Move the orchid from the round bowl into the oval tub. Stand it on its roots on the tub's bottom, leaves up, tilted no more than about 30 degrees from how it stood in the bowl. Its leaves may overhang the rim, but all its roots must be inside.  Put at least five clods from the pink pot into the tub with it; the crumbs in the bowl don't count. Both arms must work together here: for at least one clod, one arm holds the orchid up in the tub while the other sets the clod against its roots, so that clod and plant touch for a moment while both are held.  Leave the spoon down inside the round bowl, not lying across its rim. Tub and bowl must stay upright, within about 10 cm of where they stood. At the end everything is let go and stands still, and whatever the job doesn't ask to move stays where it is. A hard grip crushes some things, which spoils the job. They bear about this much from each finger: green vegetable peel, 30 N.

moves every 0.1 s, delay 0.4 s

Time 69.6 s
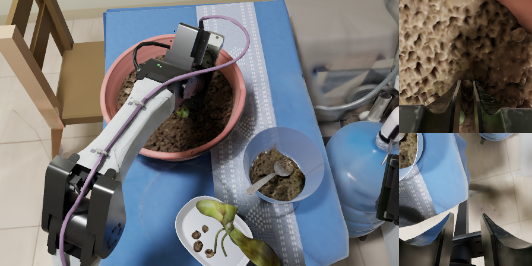C564 R576654297509587548598500481031 L494682367524582552592499460014

hold
hold
hold
hold
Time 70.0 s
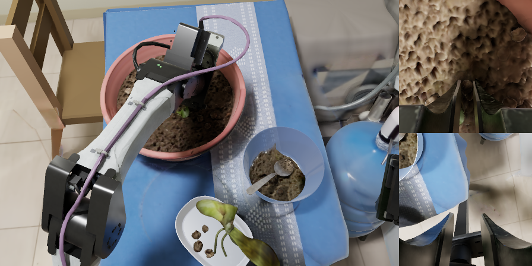C564 R576654297509587548598500481031 L494682367524582552592499460014

hold
L500485500502500499500
L500470500505500498500
L501454500509499496500
L501438500513499494500
L503427486517499492500
L506420472520499491500
L506430455519498490500
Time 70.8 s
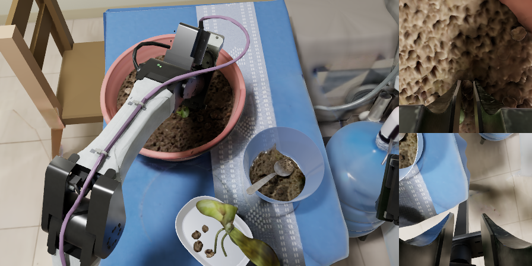C564 R576654297509587548598500481031 L494681367524582551592499460014

L513440447518499489500
L516455442517499488500
L515464443515498488500
L514475446515498487500
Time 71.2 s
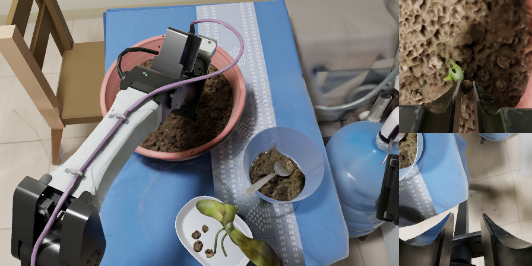C564 R576654297509587548598500481031 L490672355524581553592499460014

L514481449515497485500
L513496453514497485500
L513506457513497485500
L514513469508497491500
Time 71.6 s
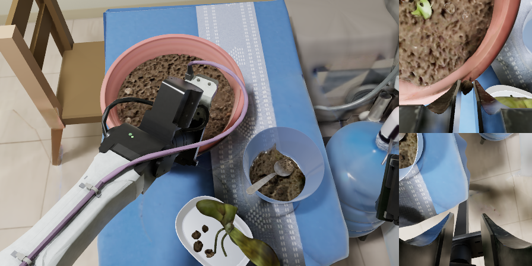C564 R576654297509587548598500481031 L491667328528579555591497458014

L514515479504497496500
L517508493503497497500
L517508498503497497500
L515502505504497497500
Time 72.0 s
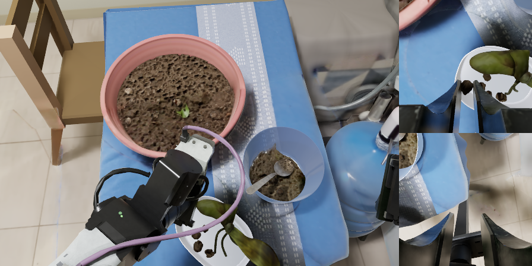C564 R576654297509587548598500481031 L490677304531578555590495457014

L515495509506498495500
L515487513508498494500
L515486514508498493500
L515486513508499493500
